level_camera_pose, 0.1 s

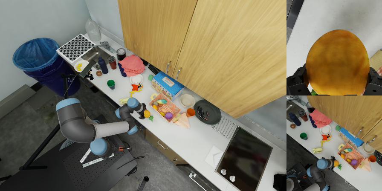R 19 1159 408, 34 94 3, 19 -10 98, 63. Camera 1272, 0 89 46, 100 0 0
R505790352534594503519490598063

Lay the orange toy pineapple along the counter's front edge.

R505796352534594503519490598023
